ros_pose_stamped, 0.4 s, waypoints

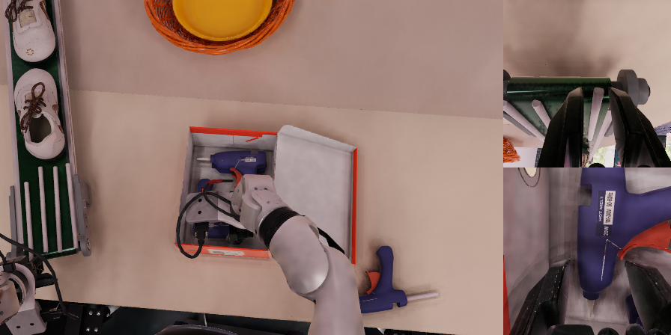R 289 32 25, -11 20 -97, 99 15 -8, 42. L 172 343 75, 43 15 -89, -34 94 0, 16. Camera 78 -32 1002, 32 5 -95, 14 -99 0
right_pose: {position: {x: 0.2892, y: 0.0317, z: 0.0254}, orientation: {x: -0.652, y: -0.749, z: -0.042, w: 0.107}}
right_gripper: {position: 0.0422}
left_pose: {position: {x: 0.1715, y: 0.3433, z: 0.0748}, orientation: {x: -0.169, y: 0.957, z: 0.040, w: 0.232}}
left_gripper: {position: 0.0164}

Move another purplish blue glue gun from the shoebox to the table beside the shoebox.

right_pose: {position: {x: 0.2914, y: 0.0300, z: 0.0174}, orientation: {x: -0.652, y: -0.750, z: -0.036, w: 0.102}}
right_gripper: {position: 0.0425}
left_pose: {position: {x: 0.1715, y: 0.3433, z: 0.0748}, orientation: {x: -0.175, y: 0.956, z: 0.045, w: 0.233}}
